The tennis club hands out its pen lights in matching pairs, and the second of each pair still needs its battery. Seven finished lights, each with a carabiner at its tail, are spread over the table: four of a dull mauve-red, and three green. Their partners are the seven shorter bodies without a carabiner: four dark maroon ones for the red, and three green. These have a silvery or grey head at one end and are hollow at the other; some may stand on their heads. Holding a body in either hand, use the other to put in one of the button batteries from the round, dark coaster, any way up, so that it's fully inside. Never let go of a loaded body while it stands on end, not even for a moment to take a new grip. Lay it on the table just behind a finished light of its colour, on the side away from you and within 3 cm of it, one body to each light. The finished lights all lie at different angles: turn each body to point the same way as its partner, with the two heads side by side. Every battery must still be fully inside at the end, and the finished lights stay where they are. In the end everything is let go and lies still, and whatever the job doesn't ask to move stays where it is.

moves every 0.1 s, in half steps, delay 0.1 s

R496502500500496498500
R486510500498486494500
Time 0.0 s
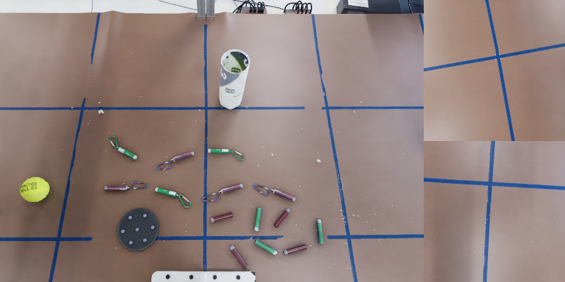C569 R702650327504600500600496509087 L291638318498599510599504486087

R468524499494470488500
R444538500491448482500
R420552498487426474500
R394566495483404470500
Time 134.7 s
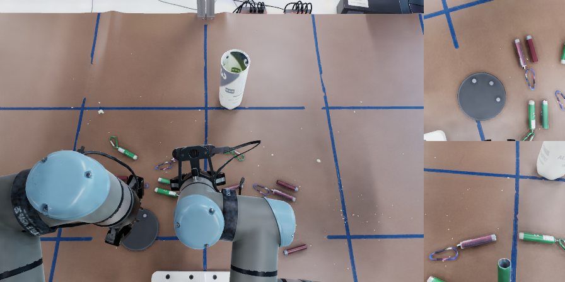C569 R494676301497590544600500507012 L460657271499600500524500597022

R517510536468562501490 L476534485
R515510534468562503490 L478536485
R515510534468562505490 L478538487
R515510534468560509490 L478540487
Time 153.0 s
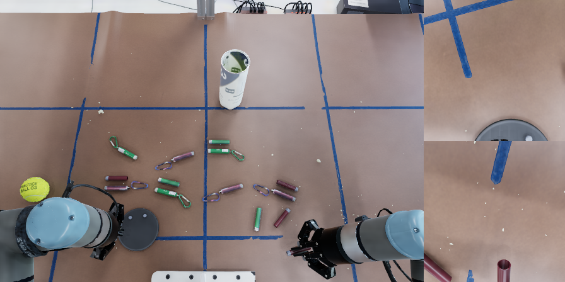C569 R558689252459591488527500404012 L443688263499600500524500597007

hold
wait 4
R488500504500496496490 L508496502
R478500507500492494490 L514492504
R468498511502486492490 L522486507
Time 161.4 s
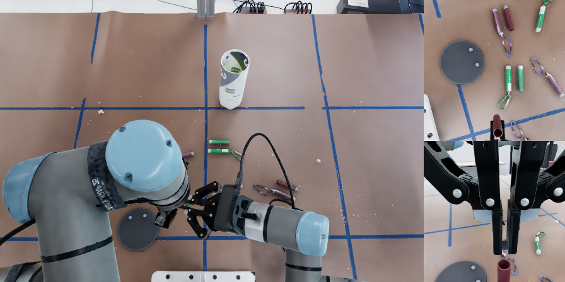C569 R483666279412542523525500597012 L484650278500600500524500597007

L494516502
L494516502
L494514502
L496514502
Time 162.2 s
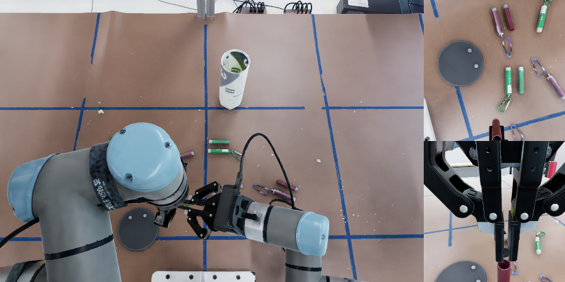C569 R483666279412542523525500597012 L483653279500600500524500597007

L498512500
L498512500
L498512498
L498512498
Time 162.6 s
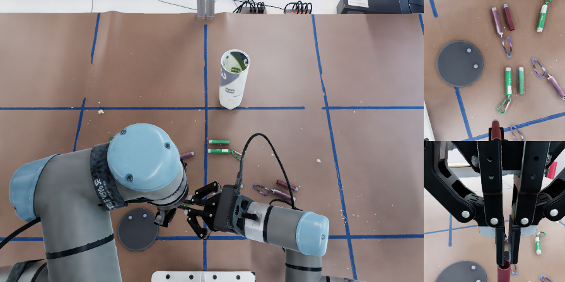C569 R483666279412542522525500597012 L483654279500600500524500597007

L498512498
L498512498
L498510498
L498508498
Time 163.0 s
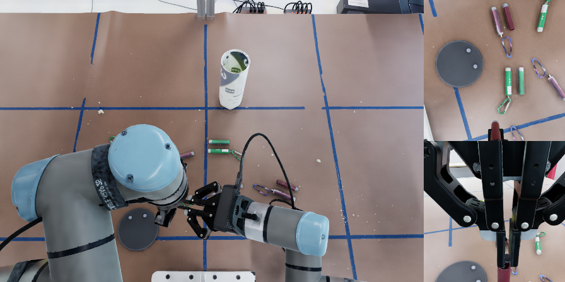C569 R483666279412542522525500597012 L483655279500600500524500597007

L498506498
L498506496
L498504496
L498504498
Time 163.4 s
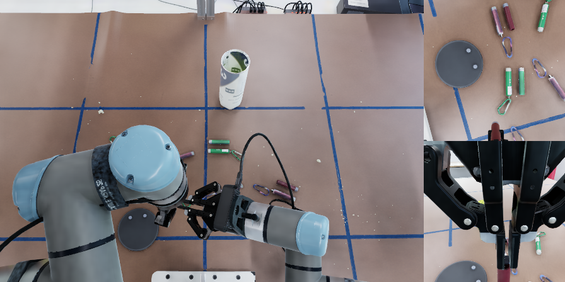C569 R483666278412542522525500597012 L483655279500600500524500597007

hold
hold
hold
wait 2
L502498500500500500515
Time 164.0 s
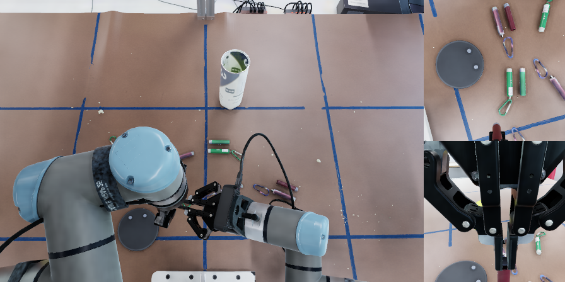C569 R483666278412542522525500597012 L483656279499600500524500597007

L502498500500500500515
L502498500500500500515
L502498500500500500515
L502498500500500500510
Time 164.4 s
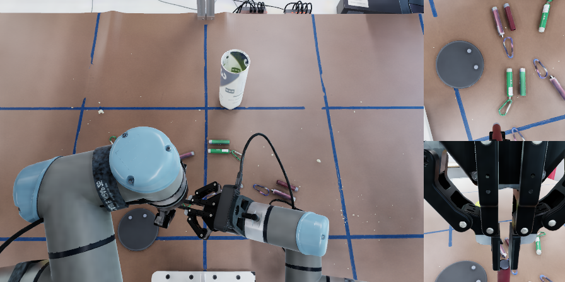C569 R483666278412542522525500597012 L483655279499600500524500597017

hold
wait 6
L498490500
L498478500
L498466500
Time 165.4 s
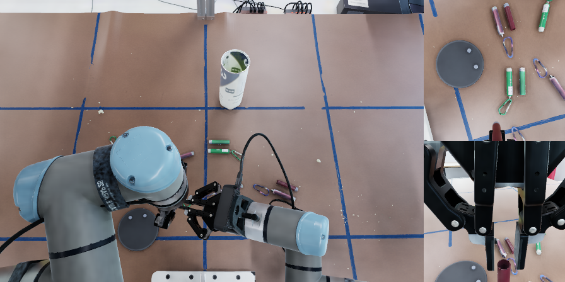C569 R483666278412542522525500597012 L483655279499600500524500597022

L500456500
L500462502
L500472502
L500482502
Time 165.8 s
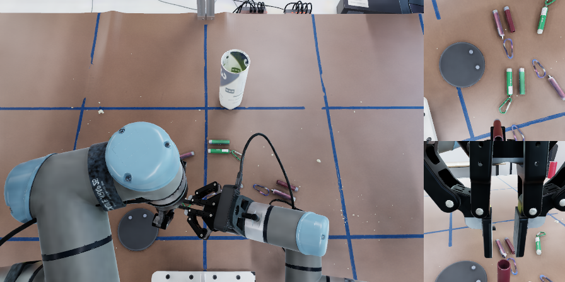C569 R483666278412542522525500597012 L483651278499600500524500597022

L500490502
L500494504
L500496504
hold
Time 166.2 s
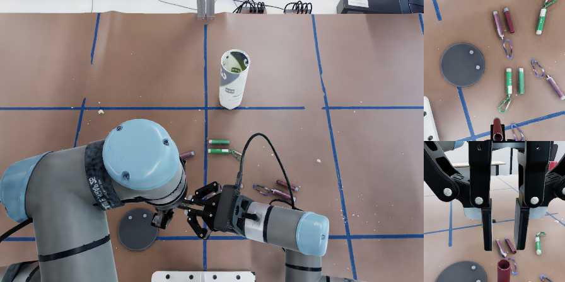C569 R483666278412542522525500597012 L483650279499600500524500597022

hold
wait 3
R508506506500498494490 L490504498
R516512512498496490490 L480508501
R524516517497494482490 L470518499
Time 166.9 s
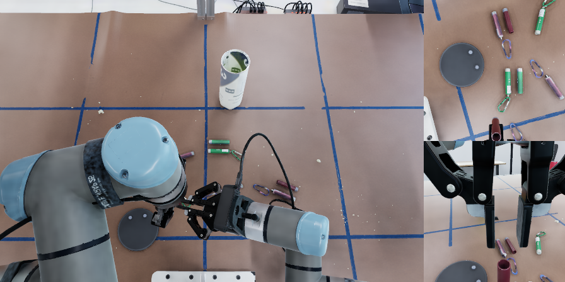C569 R484666278412543522525500597012 L483649279499600500524500597022

R531518521495492476490 L466524499
R533520523495490470490 L466530497
R535522525493488466490 L466534495
R537522525493486462490 L468536495
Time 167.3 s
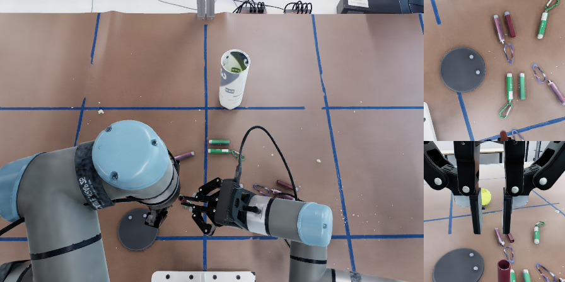C569 R487669281417552518521499598012 L479652279499600500524500597022

R537522525493486458490 L470538493
R539522525493484454490 L472540493
R539522525493482452490 L474542491
R539522525493482448490 L474544491
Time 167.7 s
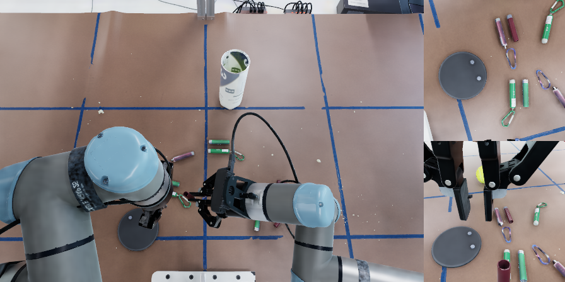C569 R492672284427567511514499599012 L475656279500600500524500597022

R537520525494480446490 L474544491
R537520525494480444490 L474546491
R537518525496480442490 L474546489
R539518525498480442490 L476546489
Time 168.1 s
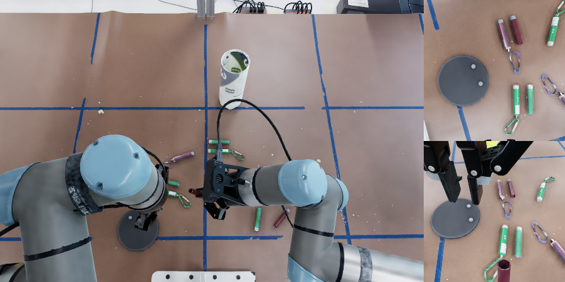C569 R496675287443582504506499600012 L472661278500600500524500597022

R539518525498480442490 L476546489
R539516525500478440490 L476546489
R539516525500478440490 L476546489
R539516525502478440490 L476546489
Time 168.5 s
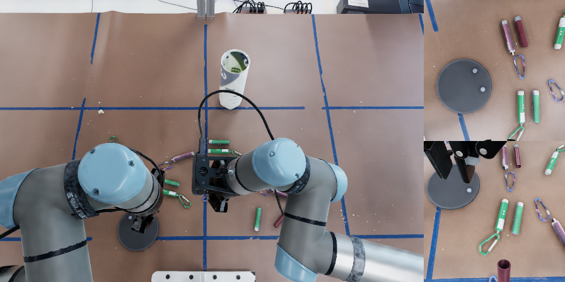C569 R500677289462593500498499600012 L470666277500600500524500597022

R539516525504478440490 L476546491
R539516525506478442490 L478546489
R539518527506480442490 L478546489
R539518527508480444490 L478546489
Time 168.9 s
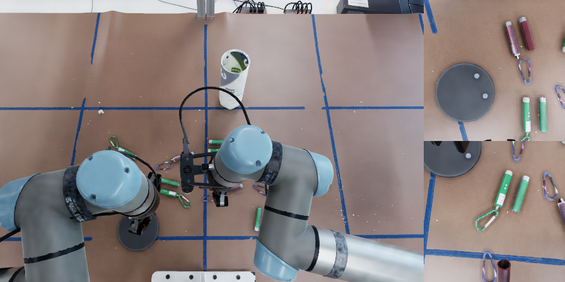C569 R504680292486599499489499599012 L467671276500600500524500597022

R537518523508480446490 L478546489
R528514517507484458490 L482536491
R526512515507486462490 L484534492
R524512515505488466490 L484532492
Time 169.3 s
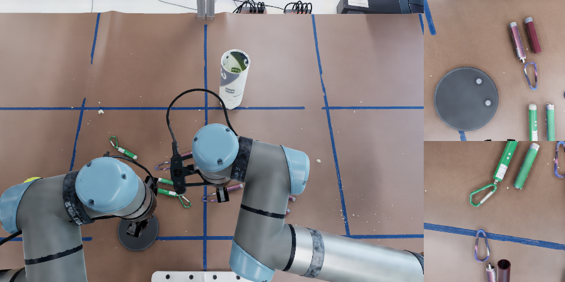C569 R509682295510599503480499598012 L465676275500600500524500597022

R522512515505488470490 L486530492
R520512515505490472490 L486530492
R520510513505490474490 L486528492
R518510513505492476490 L488528492
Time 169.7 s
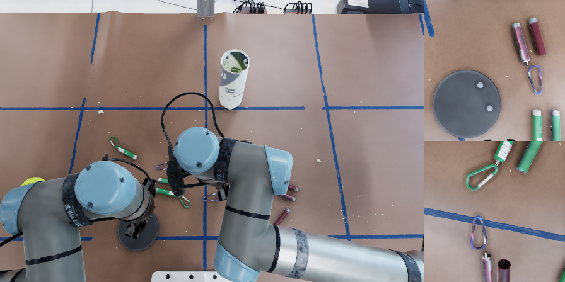C569 R512684297522597506476500597012 L463679275500600500524500597022

R516508512505492480490 L488526492
R514508510505492482490 L490524492
R514508510504494486490 L490522492
R512508508504494488490 L490520492
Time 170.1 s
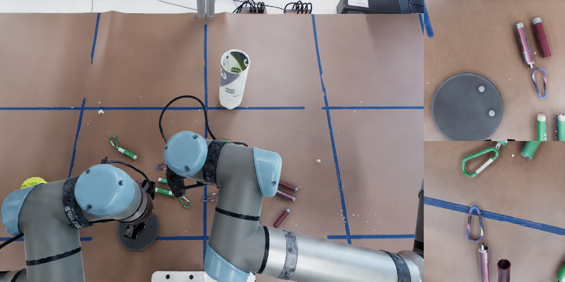C569 R514684299530595508473500596012 L462682274500600500524500597022

R510508508504496488490 L492520492
R510506508504496490490 L492518494
R508506506504496490490 L492516494
R506504506502496492490 L494514494
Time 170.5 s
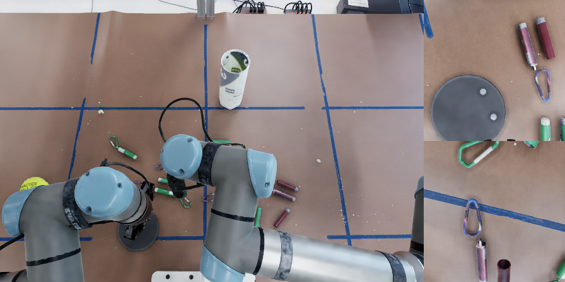C569 R516685300534593510471500596012 L461683274500600500524500597022

R506504504502498494490 L494514494
R506504504 L494512494
R504504504502498496490 L494512494
R504504504 L494512494
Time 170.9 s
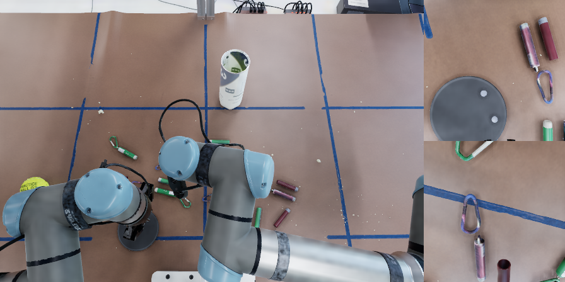C569 R517686301536592512470500596012 L461685274500600500524500597022

R504504504500498496490 L494512496
R504504504 L494512496
R504502504500498496490 L496512496
R504502504 L496512494
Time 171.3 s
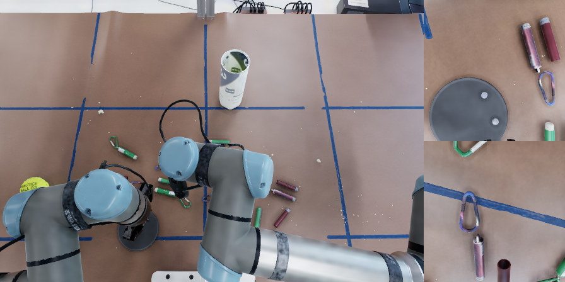C569 R517687301538592512470500595012 L460686274500600500524500597022

R506502504502498496490 L496510494
R506502504 L494510494
R506502504502498496490 L494510494
R504502504 L494510496
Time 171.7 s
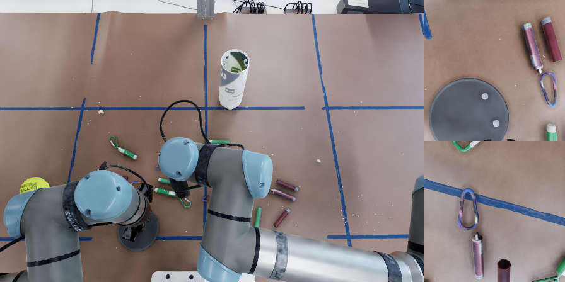C569 R518687301539591513469500595012 L460686273500600500524500597022

R502504502 L496508496
L498508496
L498506496
L498504496
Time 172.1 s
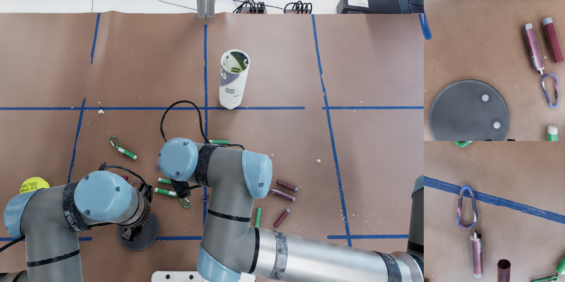C569 R519687302540591513469500595012 L459687273500600500524500597022

L498504496
hold
hold
hold
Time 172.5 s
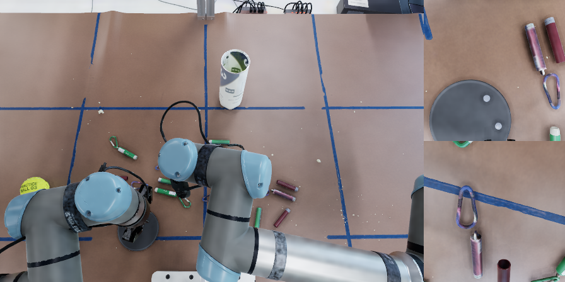C569 R518687302540591513469500595012 L459688273499600500524500597022

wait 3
R500508500
R498518498
R498528498500502500490
R496536498
R498534500
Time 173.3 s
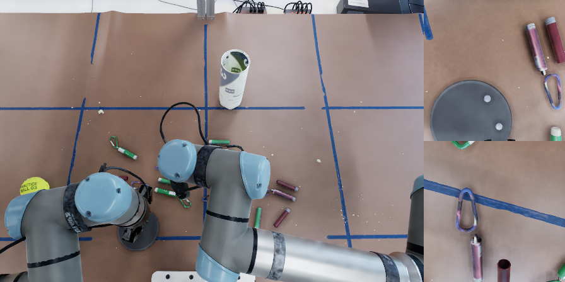C569 R518689302540591513469500595012 L459688273499600500524500597022

R498530500500504500490
R498524500
R498522500
R498520498
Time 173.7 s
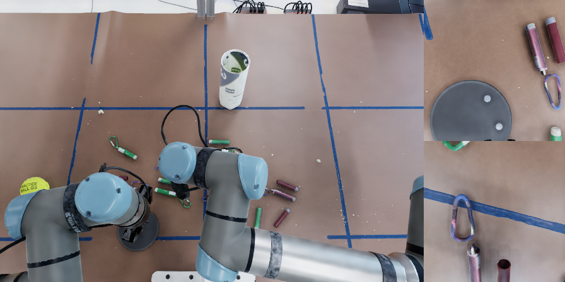C569 R518693302540591513470500595012 L459688273499600500524500597022

R498518498
R498516498
R498514500
R500510500
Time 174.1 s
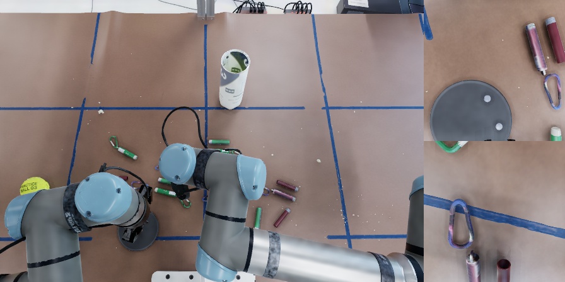C569 R518695302540591513470500595012 L459688273499600500524500597022

R500508500
R500506500500502500514
R500504500
hold
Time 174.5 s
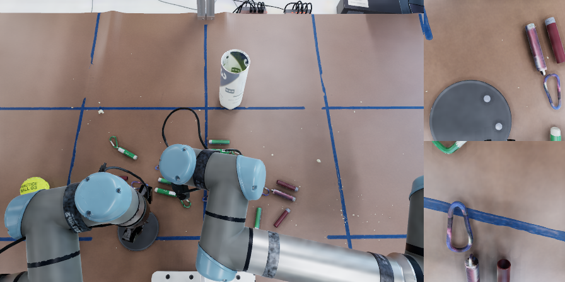C569 R518696302541591513470500596012 L459688273499600500524500597022

hold
hold
R498500500500500500489
R498500500500500500489
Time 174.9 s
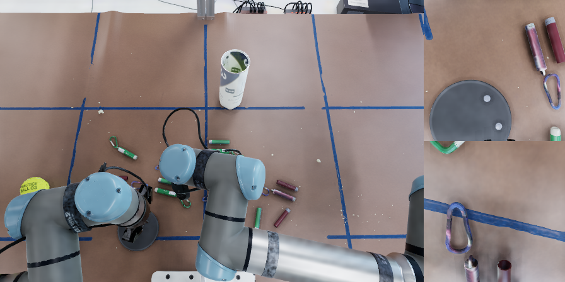C569 R518696301541591512471500596026 L459688273499600500524500597022

R498500500500500500489
R500500500
hold
hold
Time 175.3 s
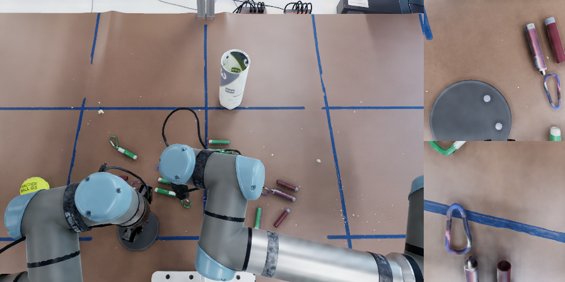C569 R518696301541591512471500596015 L459688273499600500524500597022

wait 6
R500498500
R500496500
R500484500
R502474500
R502464500
R502456502
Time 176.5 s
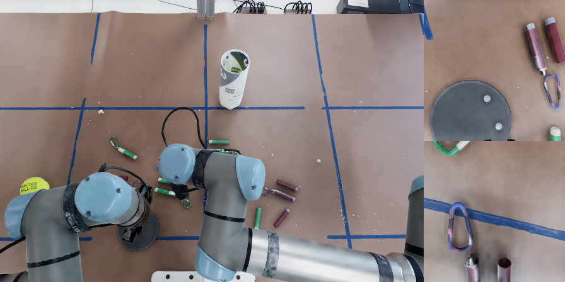C569 R518694301541591512471500596015 L459688273499600500524500597022

R502452504
R500450504
R500460504
R498472502
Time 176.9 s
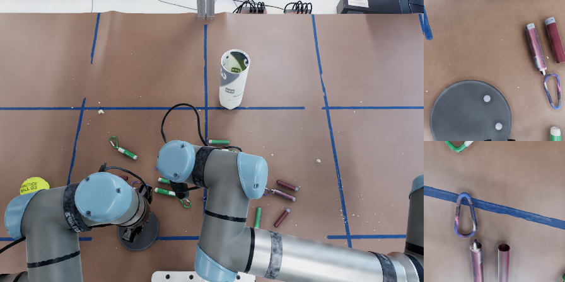C569 R518689301541590512471500596015 L459688273499600500524500597022

R498482502
R498490502
R498494502
R498496504
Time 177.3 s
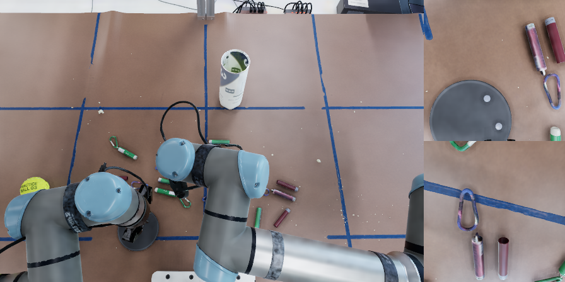C569 R518687301541590512471500596015 L459688273499600500524500597022

R498496504
hold
hold
hold
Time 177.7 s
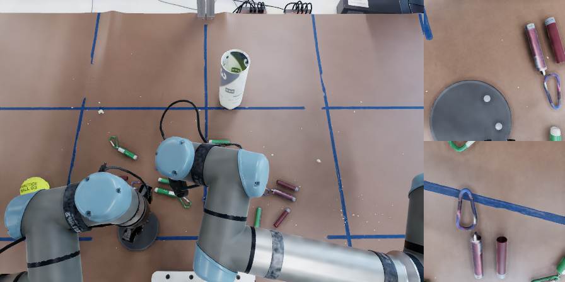C569 R518687302541591512471500596015 L459688273499600500524500597022

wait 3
R510508490500494500500
R537520469500482500500
R576532438500466500500
R619540405500448500500
R653532382500434500500
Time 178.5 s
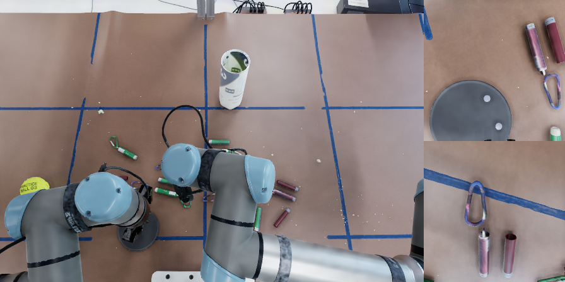C569 R523689297539591516463500593015 L459688273499600500524500597022

R672514369500424500500
R674490373500424500500
R657472390500430500500
R622466417500444500500
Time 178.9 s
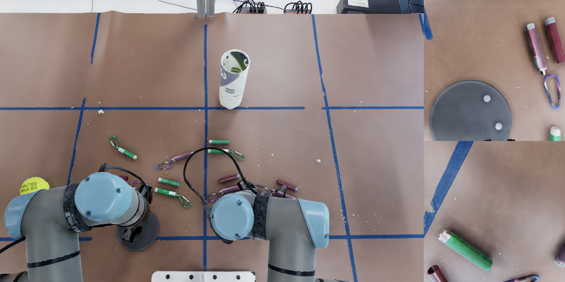C569 R541691284534591526440500580015 L459688273499600500524500597022

R581470446500462500500
R547480469500478500500
R524488483500488500500
R512494490
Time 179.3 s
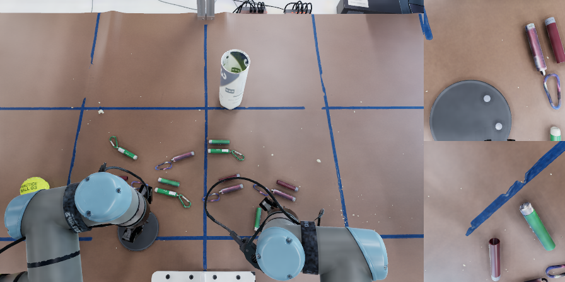C569 R553688276529590532426500567015 L459688273499600500524500597022

R504498494
R502500496
hold
hold
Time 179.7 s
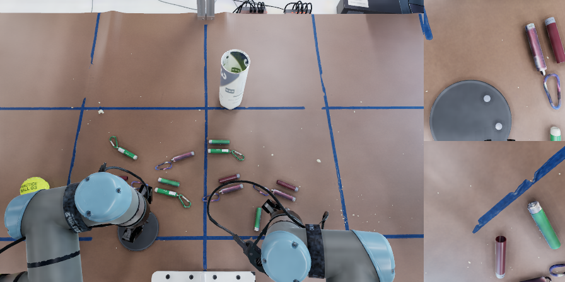C569 R554687276528590532425500566015 L459688273499600500524500597022

hold
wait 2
R500510500500502500514 L494508502
R500520498500502500514 L488516504
R500530498500502500514 L484524504
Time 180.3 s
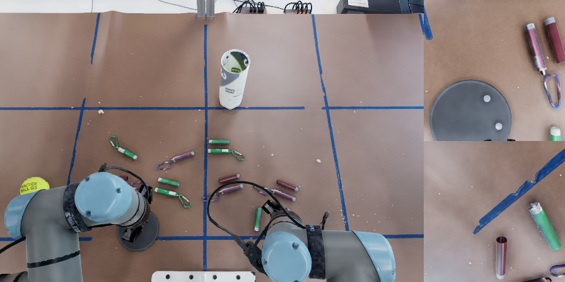C569 R554687275528591532425500566015 L459688273499600500524500597022

R500536498500500500514 L480532505
R500534498500500500506 L484530504
R502530498 L486528504
R502526500 L490524504
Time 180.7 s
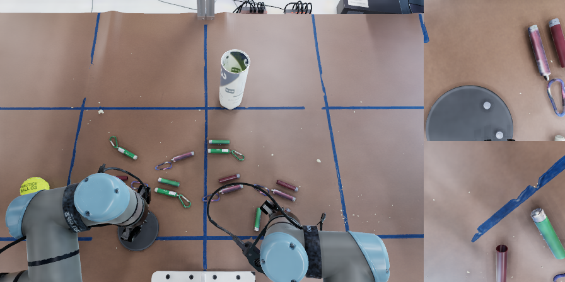C569 R554691275528591532425500566029 L457691273499600500524500597022

R502524500 L492522504
R502522500 L494520502
R502520500 L496518502
R502518500 L496516502
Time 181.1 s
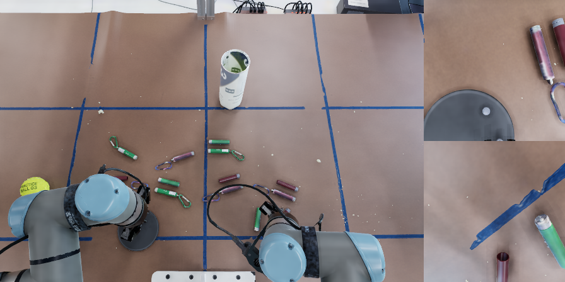C569 R554694275528591532425500566029 L457694273499600500524500597022

R502514500 L498514500
R502512500 L498512500
R502510500 L498510500
R502506500 L498508500
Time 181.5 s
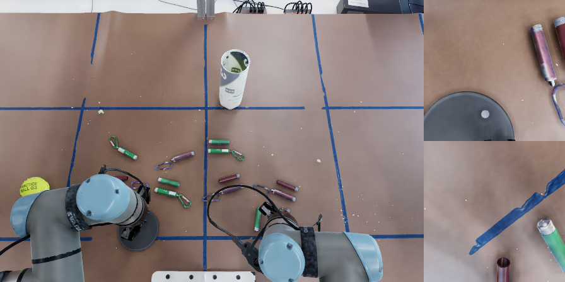C569 R554696275528591532425500566029 L456695274499600500524500597022

R502504500 L500506498
R502504500500500500471 L500504498500500500478
R502502500500500500471 L500502498500500500478
R502502500500500500471 L500502498500500500478
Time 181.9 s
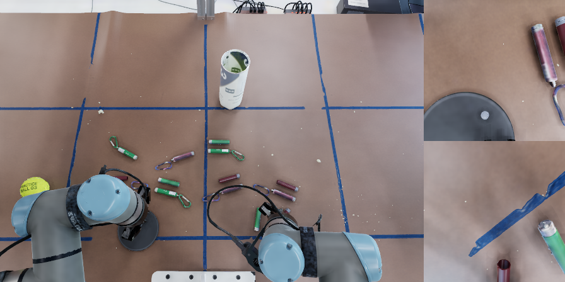C569 R554696275528591532425500566029 L456696274499600500524500597022

hold
R500500500500500500480 L498500500500500500487
R500500500500500500488 L500500500500500500492
R500500500500500500488 L500500500500500500492
